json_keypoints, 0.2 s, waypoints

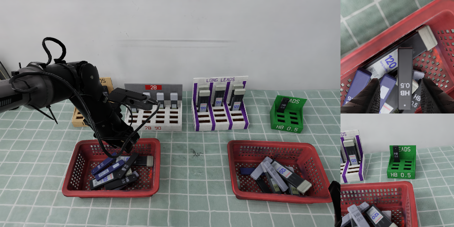R 182 -302 177, 97 -5 -25, -6 -100 -5, 100. L 345 150 96, 6 -19 -98, -49 -86 13, 32. Camera 18 26 553, 68 1 -73, 0 -100 -2
{"right": {"points": [66.3, -295.9, 207.1, 186.1, -242.0, 180.0, 178.5, -361.4, 173.7]}, "left": {"points": [338.0, 172.2, 213.7, 332.6, 127.6, 99.5, 358.1, 172.2, 92.6]}}

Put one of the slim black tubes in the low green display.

{"left": {"points": [337.5, 167.7, 209.0, 331.6, 122.4, 95.2, 357.1, 166.0, 87.9]}}
